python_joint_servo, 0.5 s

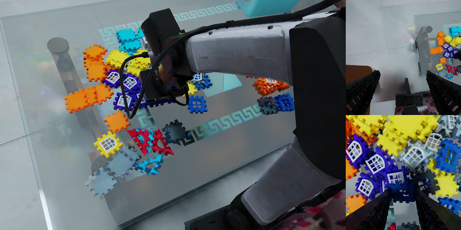R joints 11 100 54 -27 1 11, 347 -164 23, 30 3 -95, -1 -100 -4, 47. L joints 11 76 98 -83 5 11, 274 272 318, 49 1 -87, -1 -100 -2, 94. Camera 44 -6 543, 39 -30 -87, -34 -93 16
right.servo_j([0.200, 1.746, 0.950, -0.464, 0.016, 0.200])
right.gripper.move(0.047)
left.servo_j([0.200, 1.324, 1.707, -1.449, 0.093, 0.189])
left.gripper.move(0.094)

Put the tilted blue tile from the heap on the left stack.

right.servo_j([0.082, 1.589, 1.012, -0.725, -0.016, 0.105])
right.gripper.move(0.037)
